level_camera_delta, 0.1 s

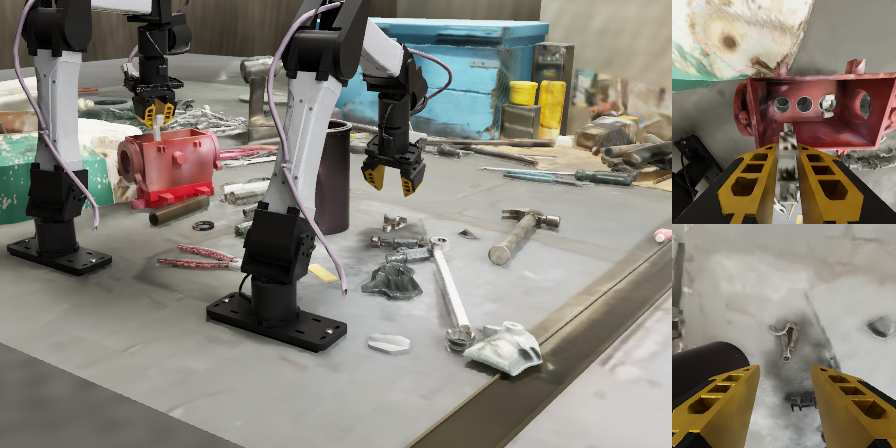R 113 349 1249, 5 95 30, 88 10 -47, 50. L -373 255 1394, -8 99 12, 79 0 61, 16. Camera 438, 0 32 95, 100 -1 0

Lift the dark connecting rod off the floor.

R499515496494501499501 L489502507502496507484
